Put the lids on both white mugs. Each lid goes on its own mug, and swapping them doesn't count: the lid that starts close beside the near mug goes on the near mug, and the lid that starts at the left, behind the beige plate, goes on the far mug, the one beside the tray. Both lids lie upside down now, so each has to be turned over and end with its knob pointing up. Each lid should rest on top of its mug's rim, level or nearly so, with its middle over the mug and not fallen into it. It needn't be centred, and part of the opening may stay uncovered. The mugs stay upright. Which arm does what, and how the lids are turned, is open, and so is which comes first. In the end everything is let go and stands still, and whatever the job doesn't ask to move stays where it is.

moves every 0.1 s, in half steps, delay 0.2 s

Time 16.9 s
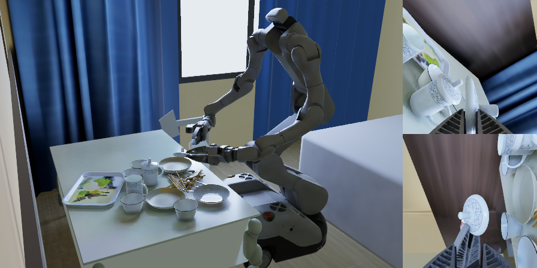C520 R489689733476501403500600501027e570636822 L481690691411515543509413548011e629633670

L516488549556512486490
L509490533539508491490
L503490516520504497490
L501494504506502500490
L500494500
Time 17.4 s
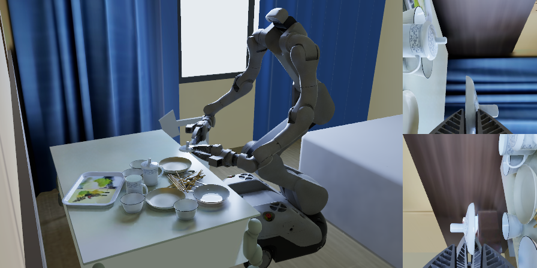C520 R489689733476500403500600500027e569636821 L487689703417501556500400501011e619633668

hold
hold
hold
R496500482501500498500
R491500461499500496500
R485494443498500495500
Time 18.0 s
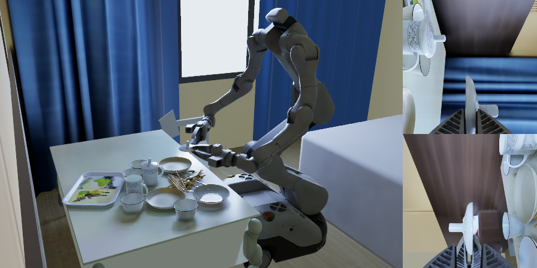C520 R489689732476501403500600501027e569636821 L487689704418500557500400499011e618633667

R482494438498502495500
R483494447
R486494457
R488496464
R486496467
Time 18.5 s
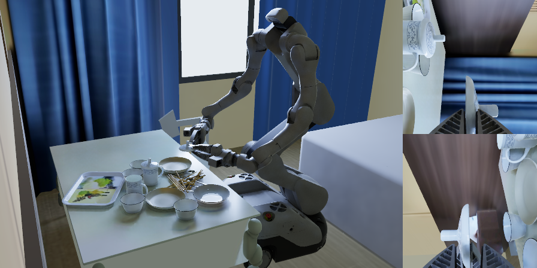C520 R486690720476501403504600500027e567637814 L487688704418499557500400499011e618632667

R490498479500500500473
R495498492500500500473
R498500499500500500489
R498502499500500500489
R498502499500500500490
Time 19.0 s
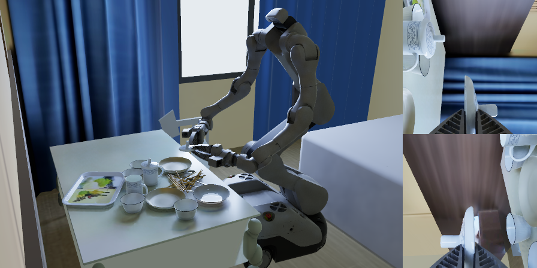C520 R485689715476501403504600500011e565637811 L487688703418499557500400499011e618632667

hold
hold
L499500502500500500526
L499500502500500500526
L500500500500500500520
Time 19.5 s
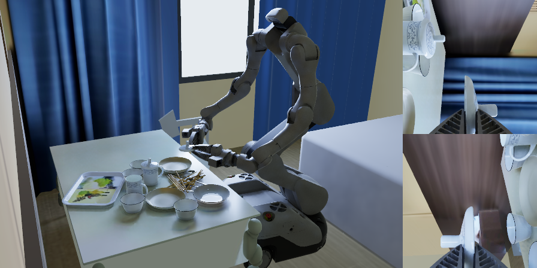C520 R485689715476501403504600500011e564637810 L487689703418499557500400500013e618632667

hold
hold
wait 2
L519500488
L539500474
L543492469472506507500
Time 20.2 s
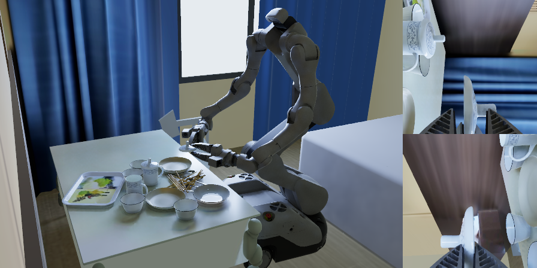C520 R485689715476501403504600500011e564637810 L487688703418499557500400499034e619632667

L536482471446512514500
L518478481426518522500
L503478492417522523500
L494470498418526527500
L494468498419530530500
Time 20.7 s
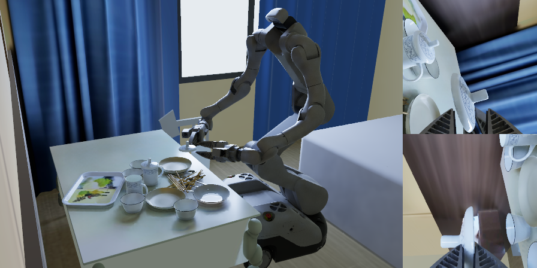C520 R485689715476501403504600500011e564637810 L494685699423515562513408538034e630628661

L493468495419536530500
L491466495421540529500
L486462491425542530500
L486462493430546530500
L488466493446538525500
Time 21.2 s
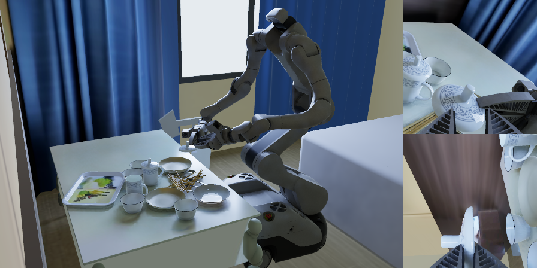C520 R485689715476501403504600500011e564637810 L493679700437543564551461577034e630618648

L487470489459526519500
L494484493479512510500
L495490496494504504500
hold
hold
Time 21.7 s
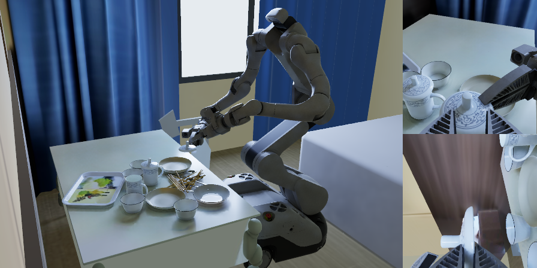C520 R485689715476501403504600500011e564637810 L492673699444557560572497570034e623609639

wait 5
L488512510499500497500
L475526521
L461530524499500497500
L456532527
L458522521
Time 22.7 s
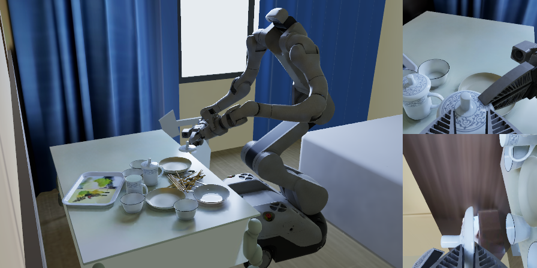C520 R485689715476501403504600500010e564637810 L489678702446558560573497569034e620611640

L467516520
L474514518
L476514519
L483506511500498500466
L490498503500498500466
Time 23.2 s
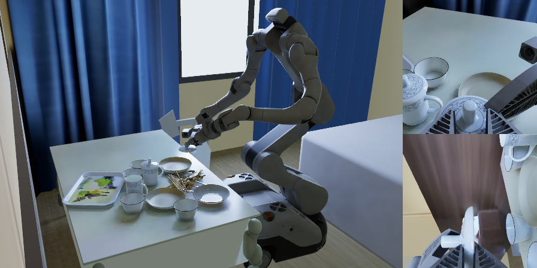C520 R485689715476501403504600500010e564637810 L482684708446559560573496569034e612615643

L497498501500500500484
L497498501500500500485
L499500502500500500485
L500500500500500500485
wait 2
R500498500500500500526
R500498500500500500526
R500500500500500500520
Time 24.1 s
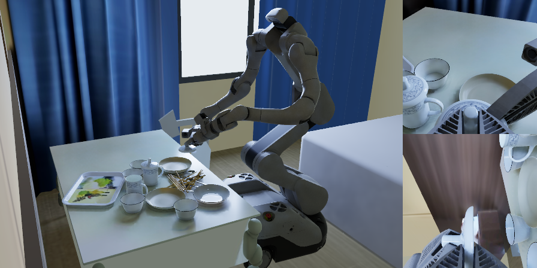C520 R484689715476501403504600500013e564637810 L480685709446559560572497569015e610615644

hold
hold
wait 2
R506502519
R510502536
R515498557500500500540
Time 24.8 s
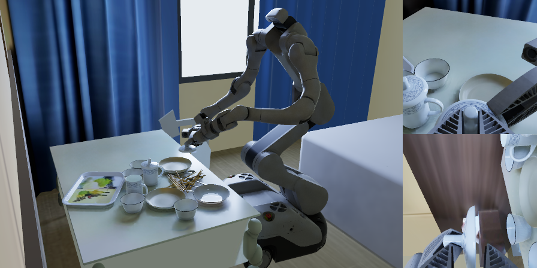C520 R485689716476501403504600500034e565637812 L480685709446559560572497569015e610615644

R518494568500500500540
R521488571500500500540 L484502486500488500490
R521484570500500500540 L468506471499478502490
R518488556503500499537 L452512457501462503490
R515490540503498499520 L437514445501452503490
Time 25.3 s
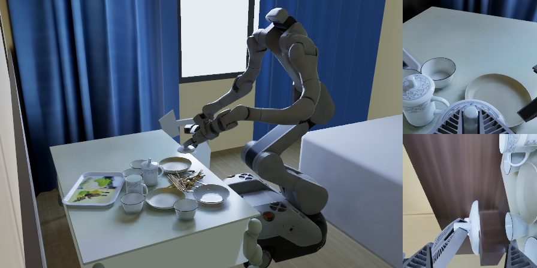C520 R488687730476500403503600499091e569637819 L478685706442559556568498573015e610617645

R512496519500498500507 L431522443504446501490
R505498508 L426526439503444503490
R503502503 L426536439501444503490
R502504501 L426540439501446503490
L431540445503450503490
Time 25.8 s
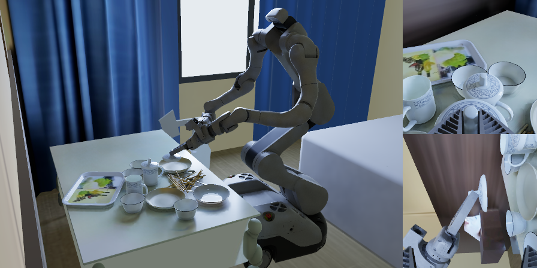C520 R490685737476500403504600500118e571636825 L459690688421557524529500596015e610626658

L431532449502454505490
L448522466501466504490
L461512479501478503490
L479504488501488503490
L489496496e493502514
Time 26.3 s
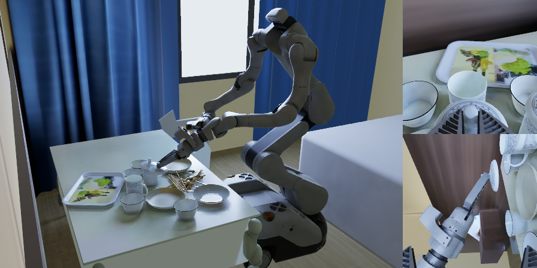C520 R490685737476501403504600500118e572636825 L445700674417555492490500600015e600633674

L496496499
hold
hold
hold
hold
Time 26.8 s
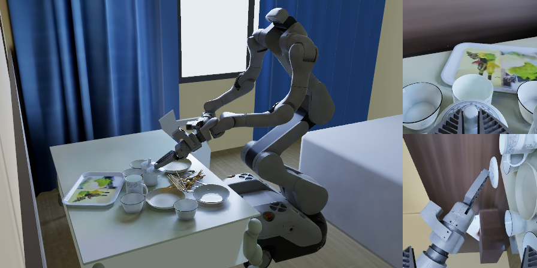C520 R490685737476501403504600500118e572636825 L443700673417554489486500599015e595632677

L477502498
L455504494501502498490
L433500492
L422496493
L434494495
L432494494
L426502494498502499490
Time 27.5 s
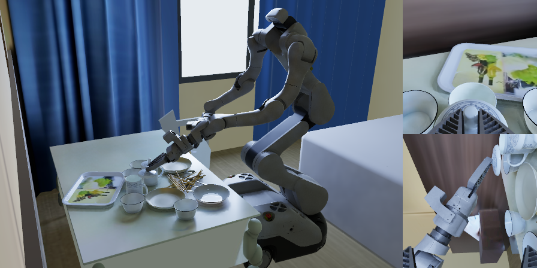C520 R490685737476501403504600500118e572636825 L431703671418556489487500599015e583627676

L446494497
L467490498
L478506501
L487514502
L489512500
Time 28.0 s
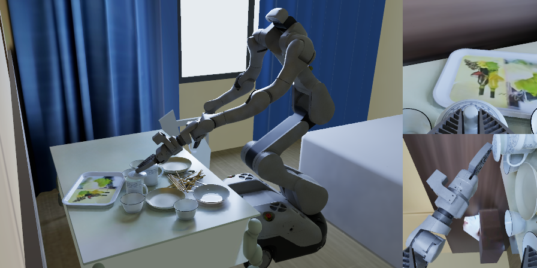C520 R490685737476501403504600500118e572636825 L420705670418556490488500599015e567616676

L493506502
L495496502
L497496503500500500521
L500500500500500500521
L503502499500500500518
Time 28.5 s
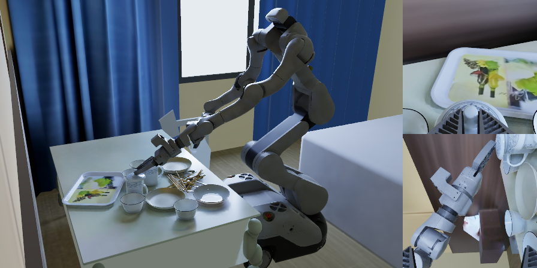C520 R490685737476501403504600500118e572636825 L418706670417556490488500599016e560609677

hold
L503504499
hold
L497496501
L511482504
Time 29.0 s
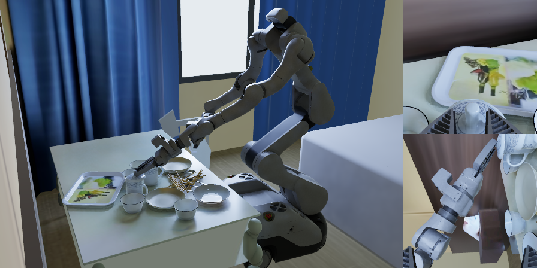C520 R490685737476501403504600500118e572636825 L419707670418556490488500599033e561610677

L528476504
L551470501499500497540e602582495
L559472500499500497540
L566462501501498498540
L571450503501498498540
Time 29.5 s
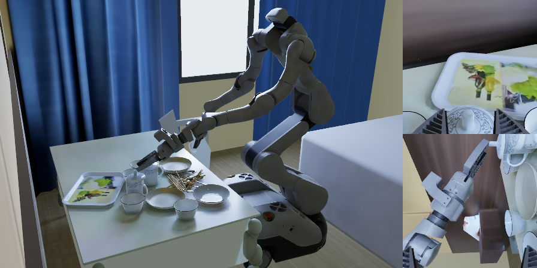C520 R490685737476501403504600500118e572636825 L423699672417555490489500599060e575622676

L572448507501500498539
L569450508501500498522
L554464505501498498508
L537476503
L521490501
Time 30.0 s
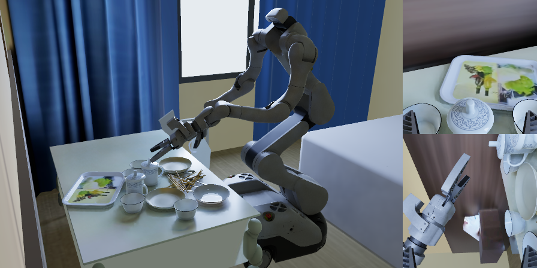C520 R490685737476501403504600500118e572636825 L440684673418556490488501599118e593631676

L509500499
L503504499
L501504498
hold
hold
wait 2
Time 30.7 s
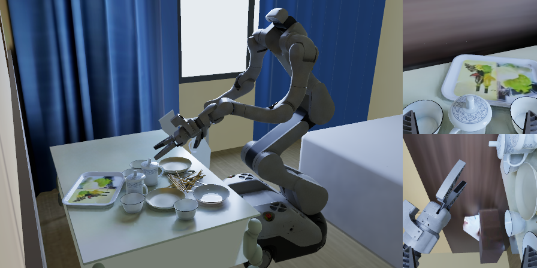C520 R490685737476501403504600500118e572636825 L442683674418556490488500599118e596633677

hold
hold
hold
hold
hold
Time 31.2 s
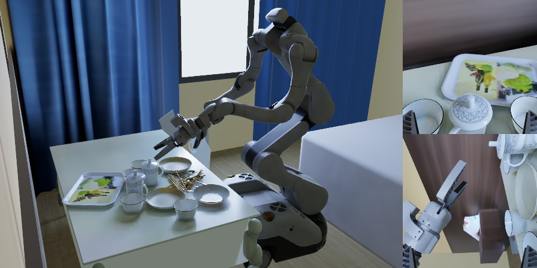C520 R490685737476501403504600500118e572636825 L442683674418556490488500599118e596633677

hold
hold
hold
hold
hold
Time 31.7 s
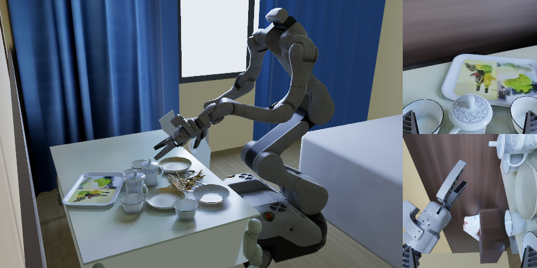C520 R490685737476501403504600500118e572636825 L442683674418556490488500599118e596633677

hold
hold
hold
hold
hold
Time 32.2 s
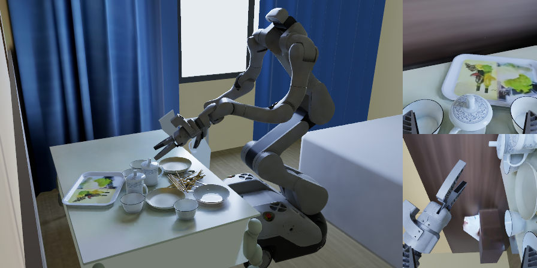C520 R490685737476501403504600500118e572636825 L442683674418556490488500599118e596633677

done
